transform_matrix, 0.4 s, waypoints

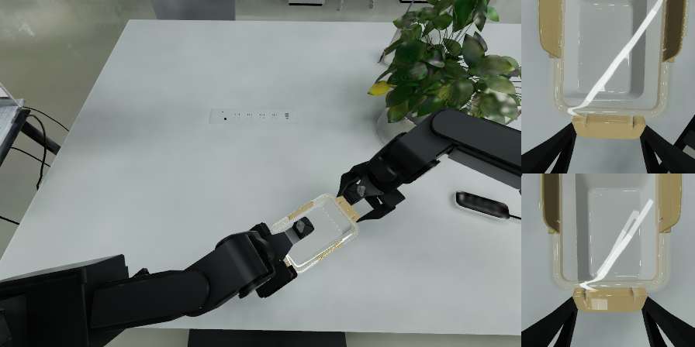R 410 -174 106, -21 35 -91, 85 52 0, 63. L 304 -2 102, 22 -34 -91, -85 -53 -1, 62. Base. Camera 221 27 593, 49 0 -87, 1 -100 0
right matrix: -0.474 0.855 -0.211 0.410 0.781 0.519 0.348 -0.174 0.407 0.000 -0.913 0.106; gripper: 0.063
left matrix: 0.481 -0.848 0.223 0.304 -0.777 -0.530 -0.340 -0.002 0.407 -0.009 -0.913 0.102; gripper: 0.062
base: 0.000 0.000 0.000

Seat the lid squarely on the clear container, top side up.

right matrix: -0.531 0.842 -0.098 0.411 0.782 0.531 0.326 -0.178 0.327 0.096 -0.940 0.100; gripper: 0.051
left matrix: 0.424 -0.836 0.348 0.304 -0.755 -0.539 -0.374 -0.009 0.500 -0.104 -0.860 0.091; gripper: 0.052
